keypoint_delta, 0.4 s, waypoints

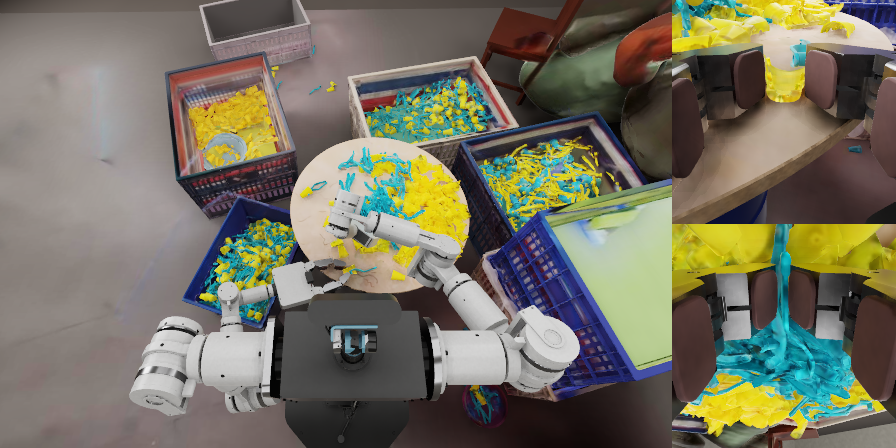R 126 1305 648, 30 85 43, -76 -6 64, 21. L 27 1335 482, 93 16 32, 32 0 -95, 27. Camera 1354, -1 89 46, 100 1 0

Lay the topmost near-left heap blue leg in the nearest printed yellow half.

R502503502503499499496498504 L500500500499500504502500495
